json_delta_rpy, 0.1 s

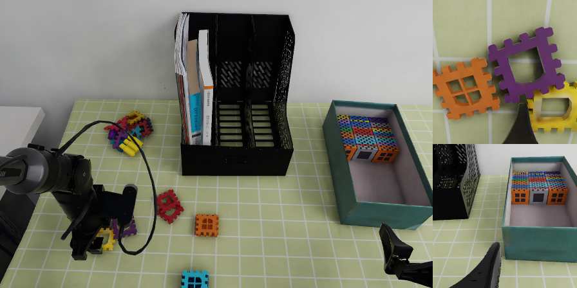R 169 -293 151, 93 3 -36, 1 -100 -5, 100. L 217 261 13, -3 1 -100, -100 -2 3, 47. Camera -55 34 629, 65 -1 -76, 1 -100 1

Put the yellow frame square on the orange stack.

{"left": {"position": {"x": -3.5, "y": 5.2, "z": 1.3}, "grip": 0.35}}
